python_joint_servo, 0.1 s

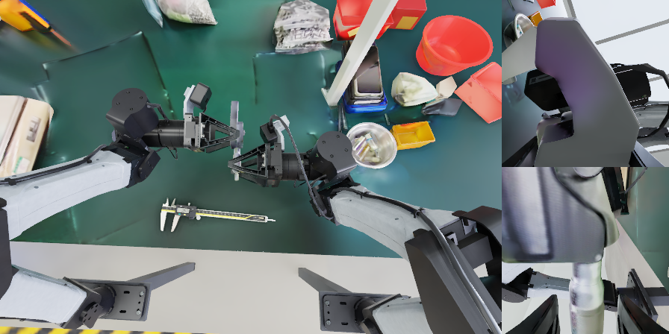R joints 25 106 42 63 -67 89, 292 -5 183, -3 100 -1, 0 -1 -100, 39. L joints -21 109 57 46 67 -67, 353 4 200, 2 -100 -5, -28 -5 96, 52. Camera 147 -50 624, 31 3 -95, 4 -100 -2
right.servo_j([0.436, 1.853, 0.730, 1.102, -1.169, 1.551])
right.gripper.move(0.039)
left.servo_j([-0.371, 1.909, 0.988, 0.800, 1.175, -1.177])
left.gripper.move(0.052)

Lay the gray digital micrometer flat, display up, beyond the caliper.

right.servo_j([0.435, 1.845, 0.729, 1.078, -1.148, 1.533])
left.gripper.move(0.012)
